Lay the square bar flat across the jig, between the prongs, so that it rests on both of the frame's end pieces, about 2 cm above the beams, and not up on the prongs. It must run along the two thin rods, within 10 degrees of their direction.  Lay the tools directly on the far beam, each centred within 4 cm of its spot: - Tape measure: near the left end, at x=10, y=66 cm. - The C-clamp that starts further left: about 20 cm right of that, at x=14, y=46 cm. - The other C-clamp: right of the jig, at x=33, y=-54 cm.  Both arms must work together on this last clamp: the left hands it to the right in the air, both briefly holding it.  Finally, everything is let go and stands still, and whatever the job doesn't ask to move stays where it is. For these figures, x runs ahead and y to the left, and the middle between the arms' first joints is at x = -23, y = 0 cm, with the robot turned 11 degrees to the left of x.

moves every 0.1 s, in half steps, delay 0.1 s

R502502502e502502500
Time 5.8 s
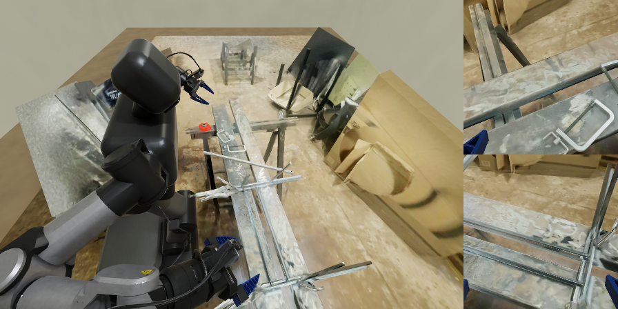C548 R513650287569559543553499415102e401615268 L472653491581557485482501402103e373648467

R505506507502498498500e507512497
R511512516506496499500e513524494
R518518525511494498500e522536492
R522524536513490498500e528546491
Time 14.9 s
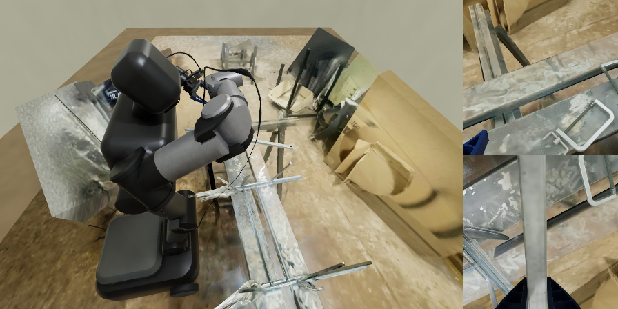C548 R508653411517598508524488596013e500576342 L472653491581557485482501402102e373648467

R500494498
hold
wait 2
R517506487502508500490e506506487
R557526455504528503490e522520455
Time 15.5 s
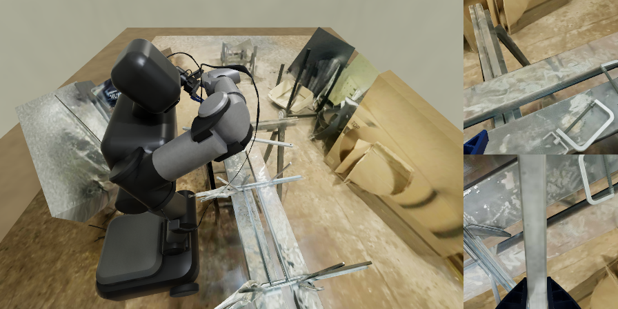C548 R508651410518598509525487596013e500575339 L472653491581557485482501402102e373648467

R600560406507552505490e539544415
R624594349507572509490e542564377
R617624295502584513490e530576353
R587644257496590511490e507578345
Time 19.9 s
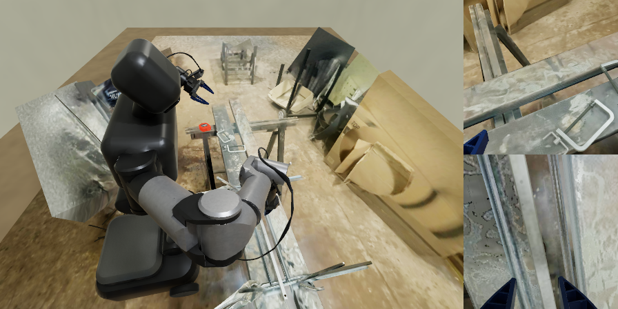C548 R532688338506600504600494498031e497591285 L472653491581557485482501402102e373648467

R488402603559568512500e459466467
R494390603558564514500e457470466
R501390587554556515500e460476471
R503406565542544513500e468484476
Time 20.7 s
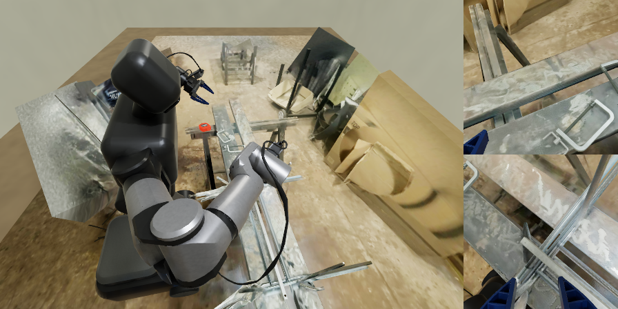C548 R529656367510582556576529443031e485583275 L472653491581557485482501402102e373648467

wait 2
L502506502500502502500e500498502
L503524509503506505500e503492509
L501550516507514509500e503486517
L498578524507518516500e504478525
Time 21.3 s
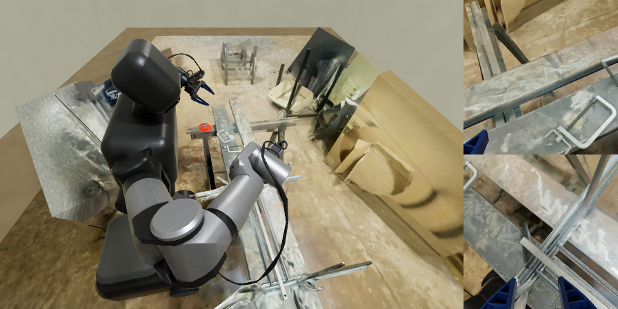C548 R529656367511582556576529442031e485583275 L472656492579559484478503403102e374647469

L491600527508522522500e507474532
L479618527508526526500e508470534
L465630526509526528500e511468532
L449632524509526532500e509470530
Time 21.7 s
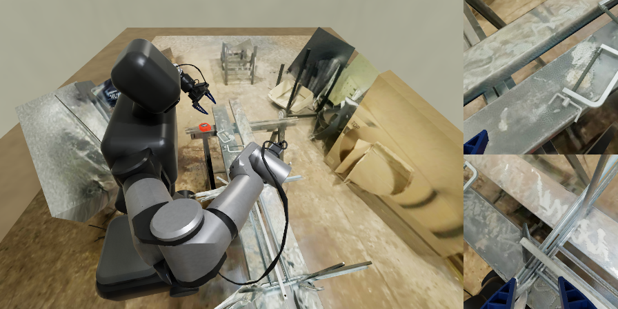C548 R529656367511582556576529442031e485583275 L469677497566571476460505408102e375642475

L438624520509526532500e511472528
L434606517507524528500e508476522
L441580512504518521500e505482515
L460548509504510513500e503488509
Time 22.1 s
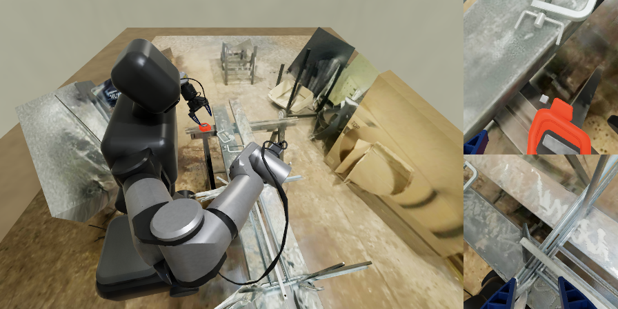C548 R529657367511582556576529442031e485583275 L457701501545584470443501418102e377637480

L483518505501502506500e499494504
L496504501
hold
hold
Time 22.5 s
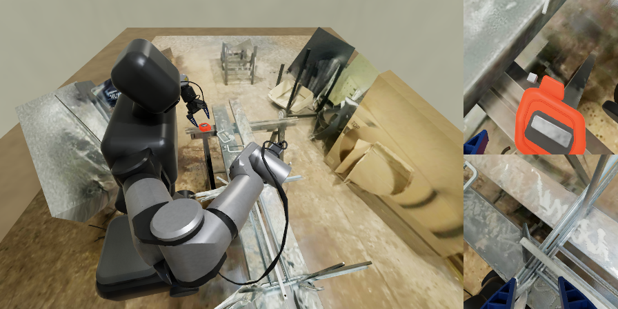C548 R529657367511582556576529442031e485583275 L454705502541586470441500419102e377636481

hold
L504512501500502500488
L508522503500502500488
L511526504500502500493e511486516
L508526501e507482516
L496528499
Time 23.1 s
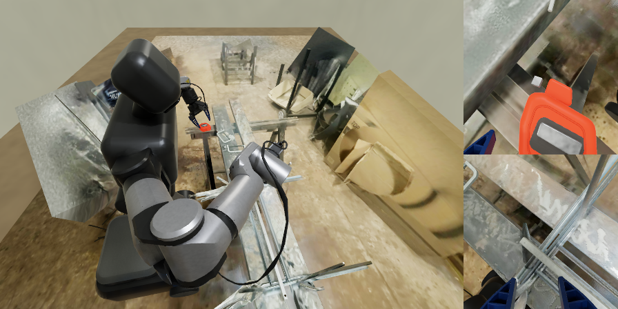C548 R529657367511582556576529442031e485583275 L456709503541586469440500420091e379636482

L496526499
L502522500
L502520500
L502516500e503496505
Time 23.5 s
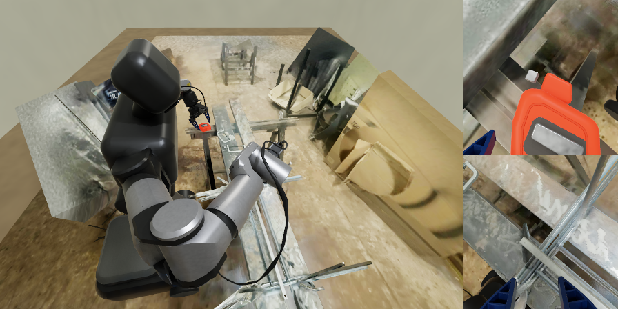C548 R529657367511582556576529442031e485583275 L455714502540586469440499420091e380636483

L502510500e501492504
L498506500
L498504500500500500460
L500502502502500500460
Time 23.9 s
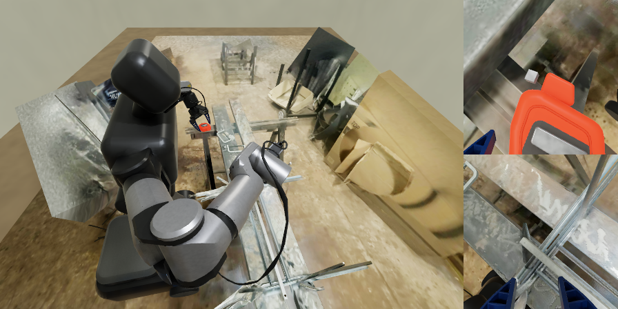C548 R529657367511582556576529442031e485583275 L456716502540586469440499420084e381636483

L500502502502500500460
L498502500500500500460
L498500500500500500460
L498500500500500500460
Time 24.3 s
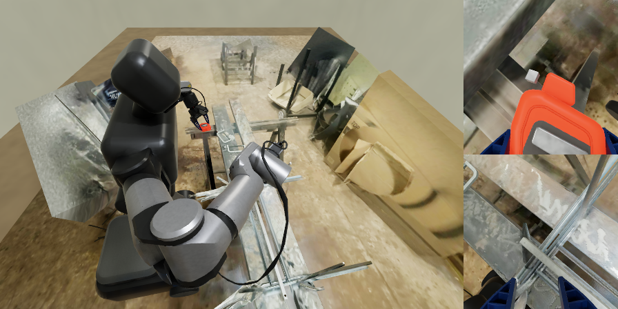C548 R529657367511582556576529442031e485583275 L456716502540586469440500420065e380635483

L498488500
L500476500
L504468501
L504466501
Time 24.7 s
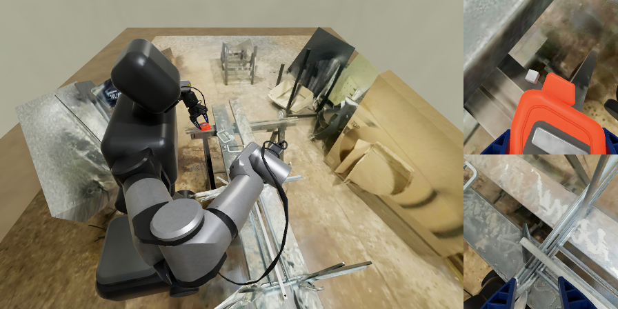C548 R529657367511582556576529442031e485583275 L455713503540587470440499420065e380634483

L502468498
L502480498
L504490499e501486506
L504494499e501488506
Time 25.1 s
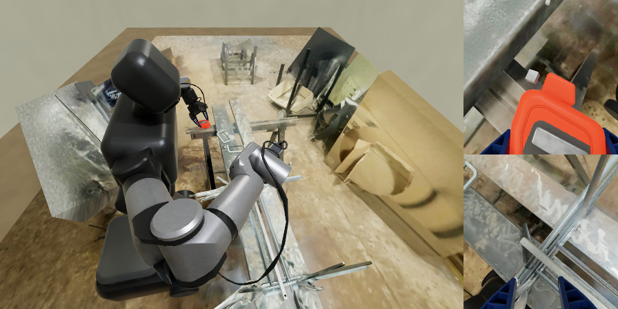C548 R529657367511582556576529442031e485583275 L455709503540586470440500420065e379632484

L502496498
hold
L502498498
hold
hold
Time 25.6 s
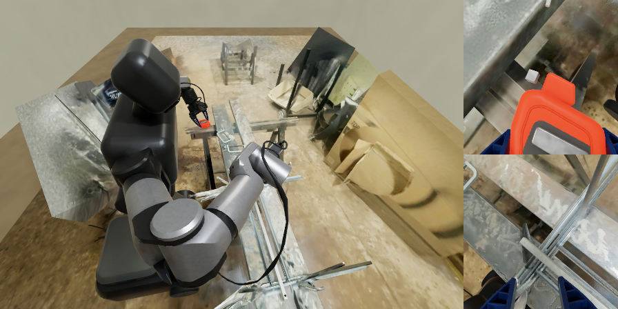C548 R529657367511582556576529442031e485583275 L455709503540586470440500420065e379630484

hold
L501496506e502494502
L502490523502492502490e504480511
L502482545503480507490e509458518
L503472565503472509490e518440527
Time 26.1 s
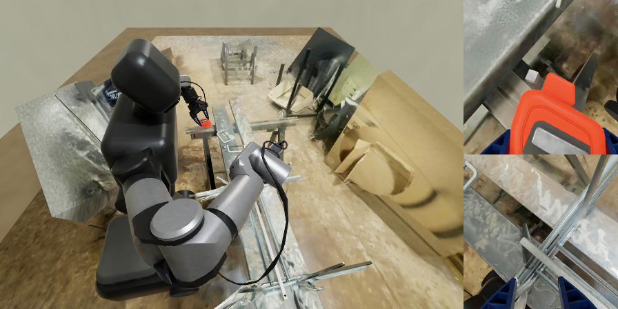C548 R529657367511582556576529442031e485583275 L456707505541587471444499417065e380627486

L510464583504466511490e529426531
L520458593506460511490e543418534
L536454598508458510490e557412534
L550454598509456508490e574414531
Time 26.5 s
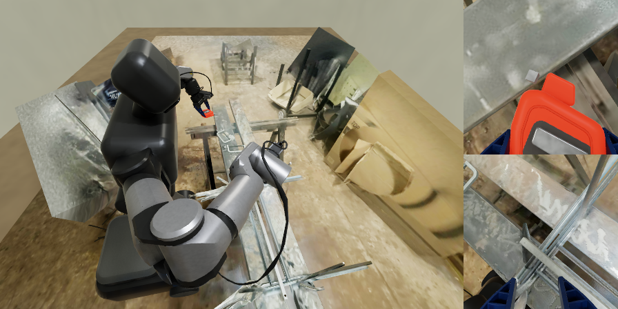C548 R529657367511582556576529442031e485583275 L460699522541590485468498405065e387612492

L567458593509454506490e589422528
L583466581508456501490e604434522
L598478568506458499490e613448516
L604494555507460497490e618468508
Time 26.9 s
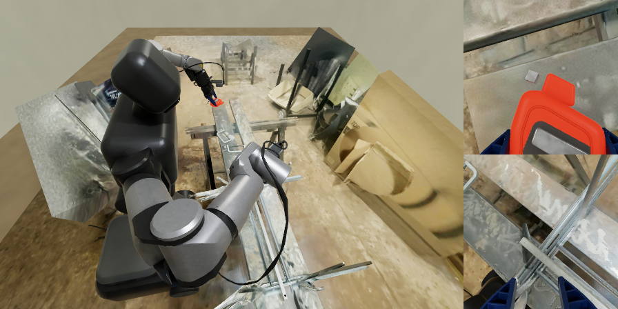C548 R529657367511582556576529442031e485583275 L477691540542591503502502400065e406597497

L609508537505464495490e615486502
L606522518501468494490e610500497
L596532509501472494490e599512491
L584538498499474492490e583520490
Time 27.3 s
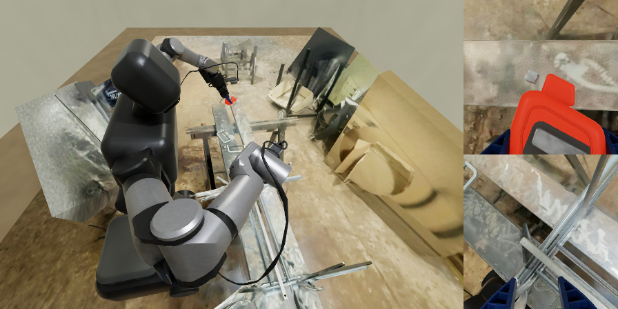C548 R529657367511582556576529442031e485583275 L500692546544589516529503404065e429594498

L566536491497480491490e567522489
L548528492499486494490e548520490
L525518498500492498490e527514495
L508508501e511506498
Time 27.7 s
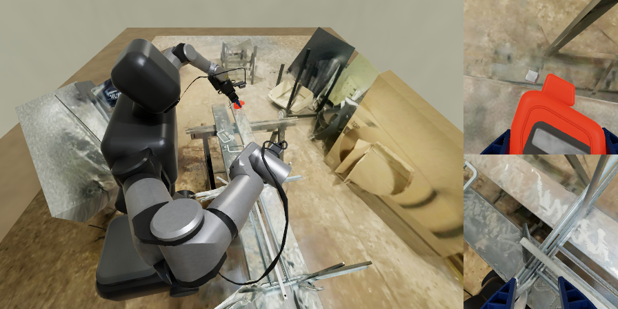C548 R529657367511582556576529442031e485583275 L513699544546586520541499409065e442598496

L501500504
L501498506
L501498506
L501498504
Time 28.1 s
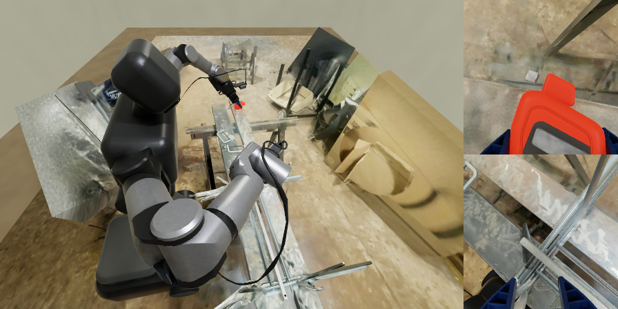C548 R529657367511582556576529442031e485583275 L514700544546587520542499409065e443599495

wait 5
L500512502
L500524502
L498518498
L498516498
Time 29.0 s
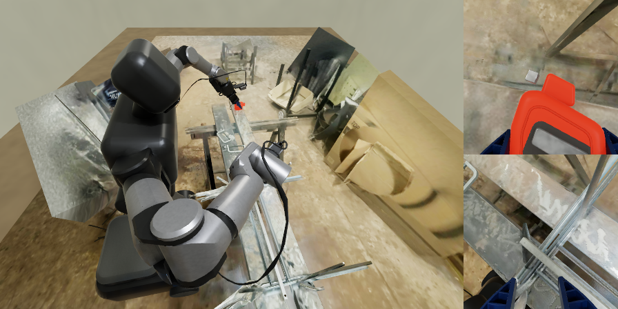C548 R529657367511582556576529442031e485583275 L514702544546586521542500409065e444601496

L500520500
L498518500
L498510500
L500504500500500500521
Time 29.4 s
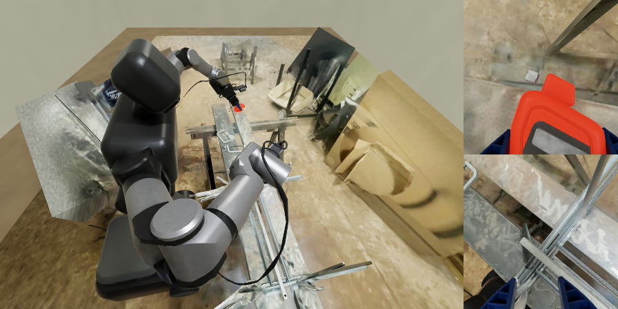C548 R529657367511582556576529442031e485583275 L514705544546586521542500409065e444603496

L500502500500500500521
L500500500500500500516
hold
hold
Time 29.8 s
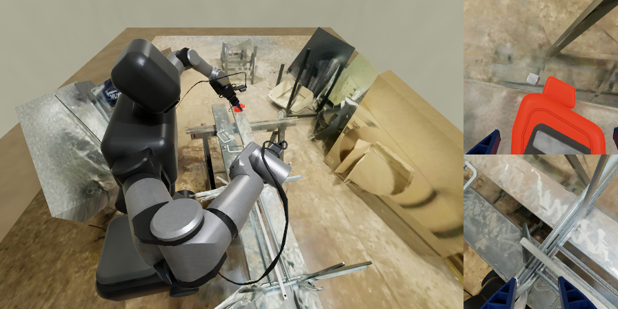C548 R529657367511582556576529442031e485583275 L514705544546586521542500409084e444603496

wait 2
L498490498
L498478498
L500468500
L500468502
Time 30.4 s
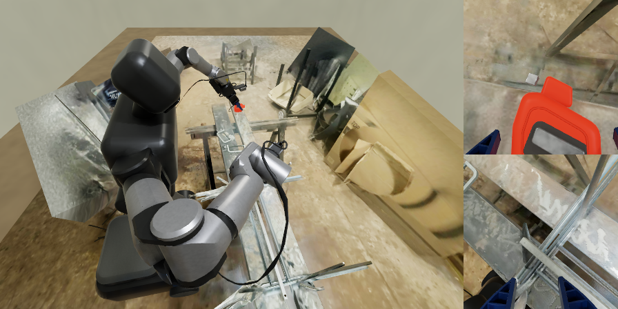C548 R529657367511582556576529442031e485583275 L514702544546586521542500409084e444601495

L500478500
L498480500
L498474500
L500470502
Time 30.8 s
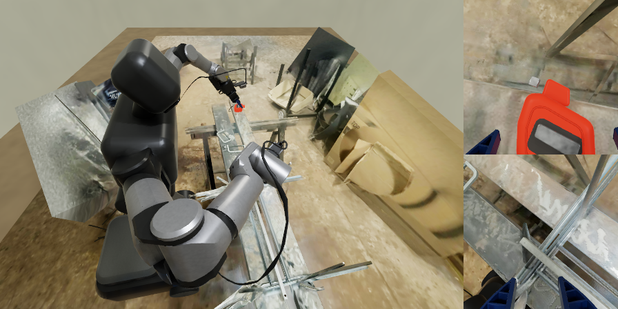C548 R529657367511582556576529442031e485583275 L514698544546586521542500409084e442597495

L500470500
L498480500
L500492500
hold
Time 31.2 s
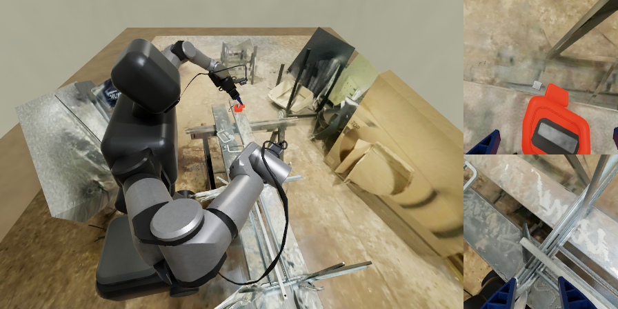C548 R529657367511582556576529442031e485583275 L514693544546586521542500409084e441594495

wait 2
L491500492500504502500e494496501
L474500473499516508500e479488502
L451502445497534516500e461480505
L433502415497550520500e442478508
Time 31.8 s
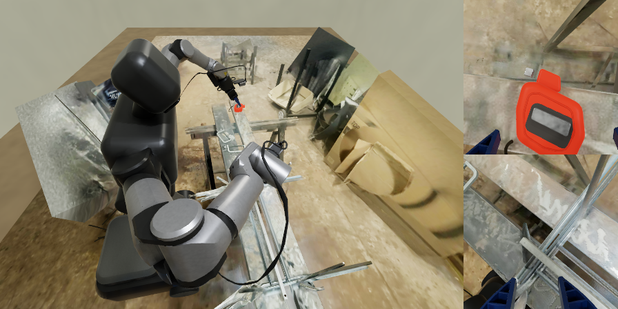C548 R529657367511582556576529442031e485583275 L510693540544588516533501406084e438593495

L422506387494562521500e427484510
L420510362491574519500e419498510
L423512345490584512500e419514510
L433512338491588507500e423530509
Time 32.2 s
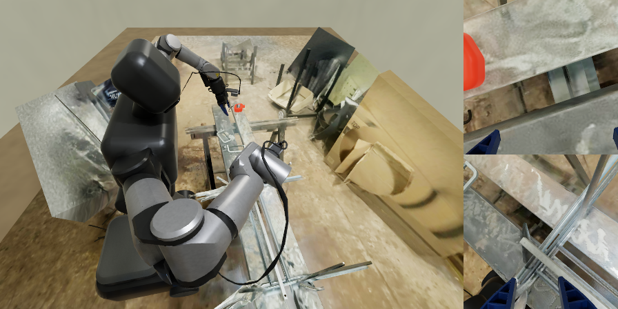C548 R529657367511582556576529442031e485583275 L492696515531595494483499401084e423591497

L449508339494590499500e436540507
L458504355497584495500e446552507
L471502361498582489500e458560507
L492496395498562487500e477546504
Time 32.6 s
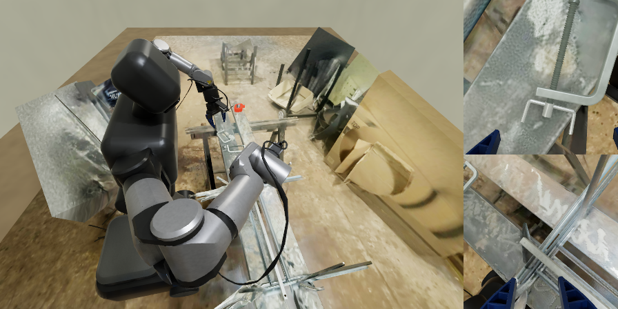C548 R529657367511582556576529442031e485583275 L480698485520595475428496430084e411599499

L497496445501534492500e489528502
L502498478501512496500e496512501
L501498494
hold
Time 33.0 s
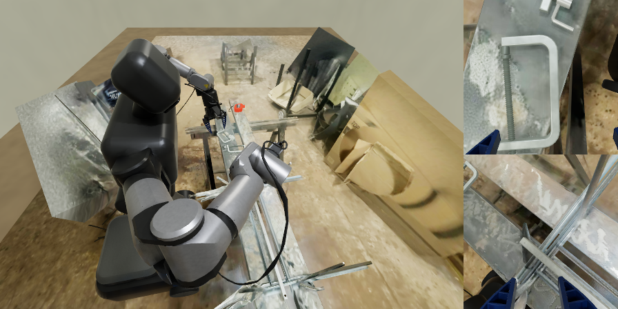C548 R529657367511582556576529442031e485583275 L480697475518594471415500448084e408604499

hold
hold
hold
L500504498500500500489
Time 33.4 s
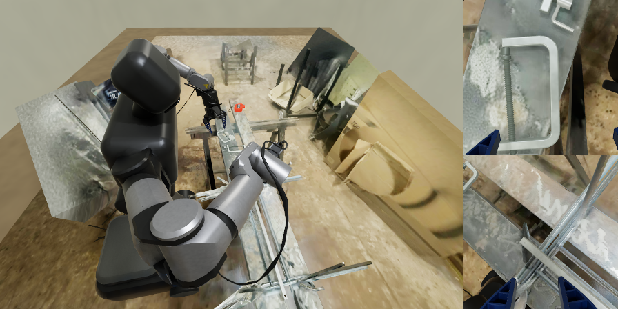C548 R529657367511582556576529442031e485583275 L480697475518594470415500448084e408605499

L503508494500500500489
L506512491500500500474
L508514491500500500479
L508518489500500500470
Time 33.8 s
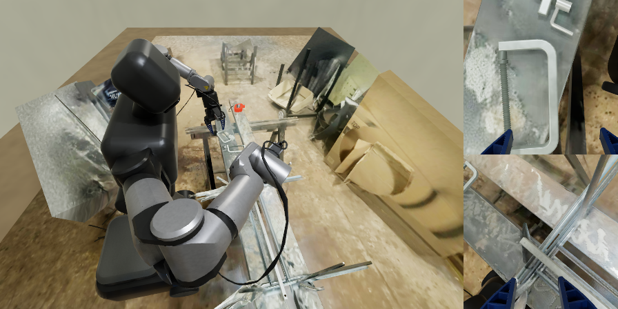C548 R529657367511582556576529442031e485583275 L480699473518594470415500448060e410604499

L510520490500500500479
L507512493500500498489
L507512495500500498492
L505516495500500500493
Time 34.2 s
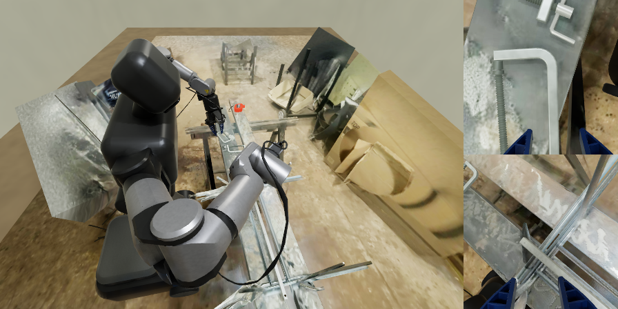C548 R529657367511582556576529442031e485583275 L481703472518594470415500448033e411607500

L505516493
L507514497
L507514497
L504508499
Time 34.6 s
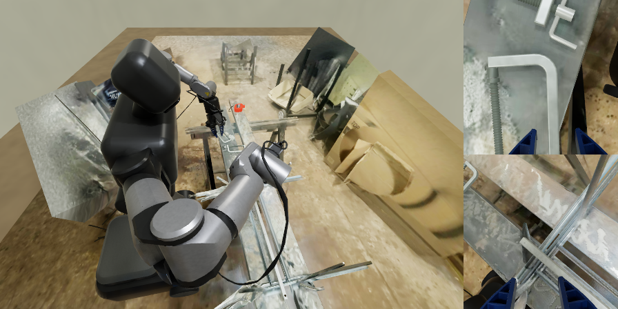C548 R529657367511582556576529442031e485583275 L482706470518594470414500448029e412611500

L502504498
L502504500
L502502500500500500472
L502500502500498500472
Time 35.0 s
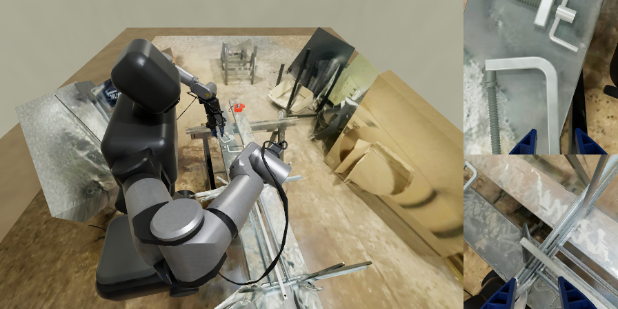C548 R529657367511582556576529442031e485583275 L482707470518594470414500448021e412613500

L502500502500498500486
L502500502500500500493
L502500502500500500493
L502500502500500500493
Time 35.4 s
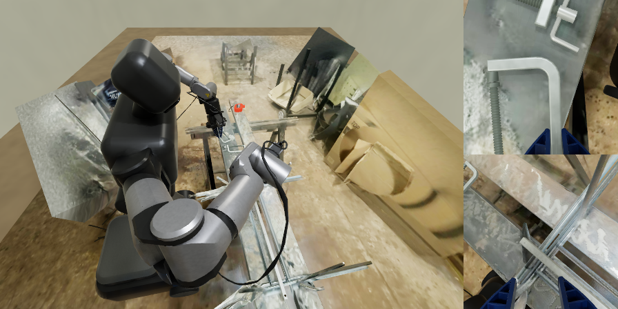C548 R529657367511582556576529442031e485583275 L482707470518594470415500448008e412613500

L500488500
L500476500
L502470500
L502470498
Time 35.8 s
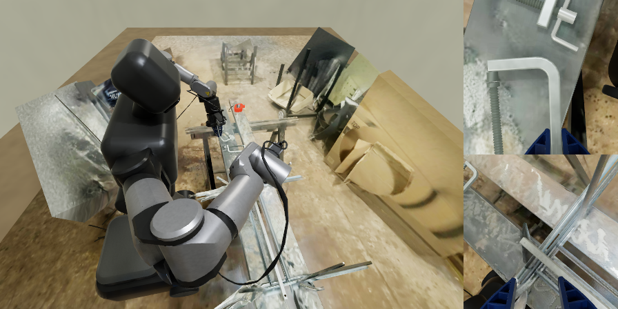C548 R529657367511582556576529442031e485583275 L482704470518594470415499447008e412611500

L500480498
L500492500
hold
hold
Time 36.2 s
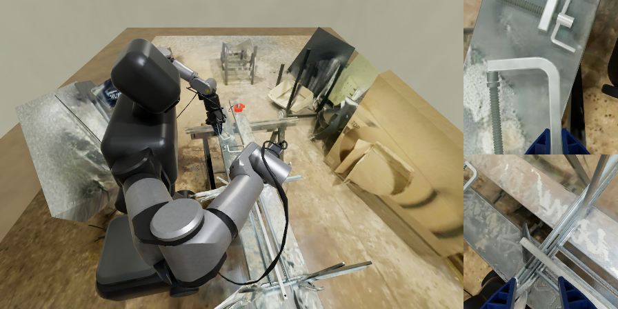C548 R529657367511582556576529442031e485583275 L482702470518594470415499448008e412607500

L502498498
L502498498
hold
L513496508502496498493e500504500
L541494535505488495493e502526502
L572494565506476491493e508556501
L594494579506466491493e520578499
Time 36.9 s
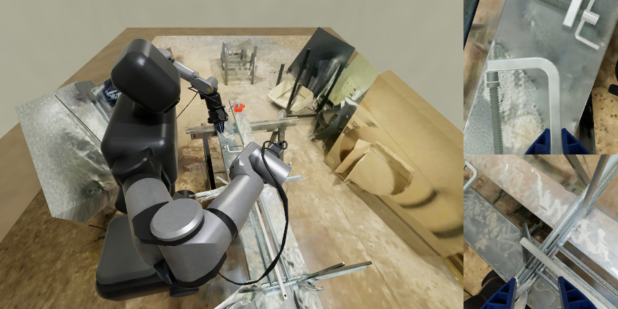C548 R529657367511582556576529442031e485583275 L487701475521594474418503443008e413611500

L605494575501462492493e541590495
L608498557497460495493e561592488
L600502534494462501493e576582481
L586504507491470505493e581566476
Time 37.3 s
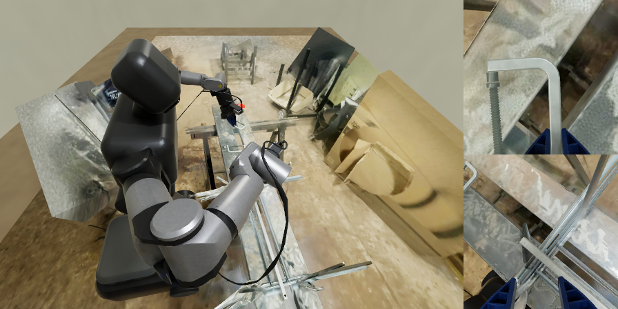C548 R529657367511582556576529442031e485583275 L507701490530594482438505422008e422627499

L568502494493480505493e571546476
L542502489495488503493e548526482
L517500493e519510493
hold
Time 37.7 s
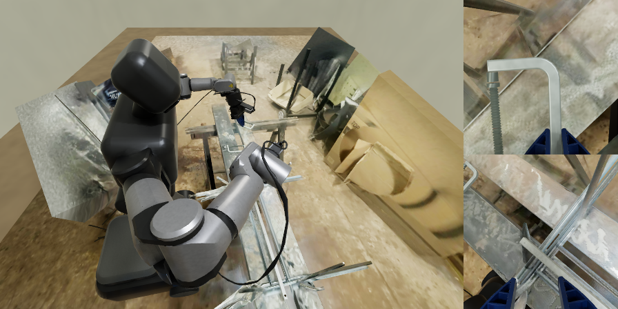C548 R529657367511582556576529442031e485583275 L519701489530594482448500414008e434636495

hold
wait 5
L500512500
L500520500
L500520498
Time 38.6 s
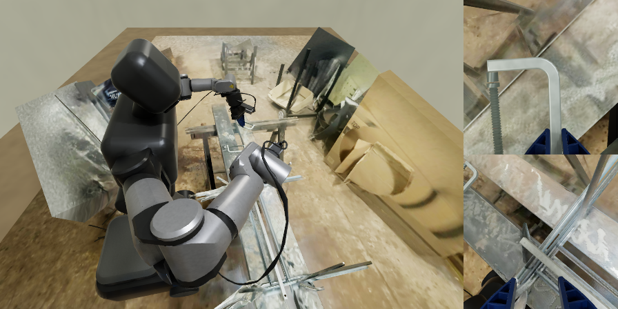C548 R529657367511582556576529442031e485583275 L519702489530594482449500414008e434637494

L498518500e499486506
L498518500e499482508
L497514506
L500508502
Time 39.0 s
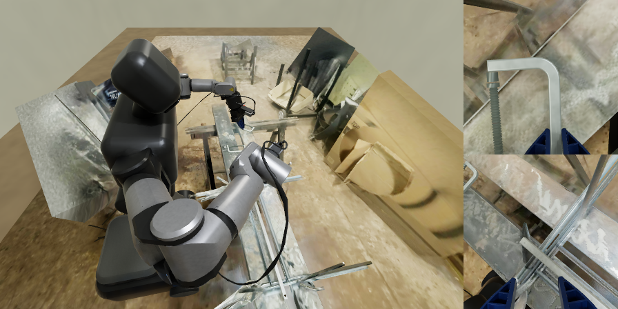C548 R529657367511582556576529442031e485583275 L519706489530594482449500414008e434636495

L502504500
L500504500500500500523
L500502500500500500523e502492502
L502500500500502500516e501490504
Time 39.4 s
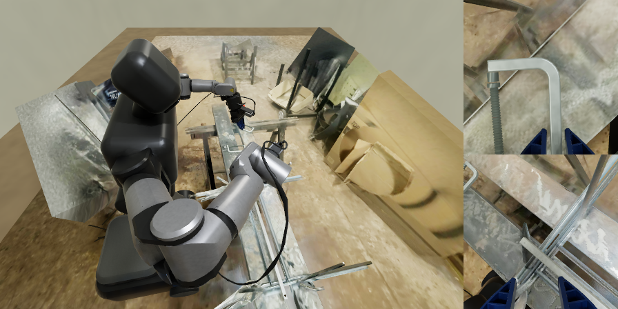C548 R529657367511582556576529442031e485583275 L519707489530594482449500414021e434636495

hold
hold
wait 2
L498488500
L500476500
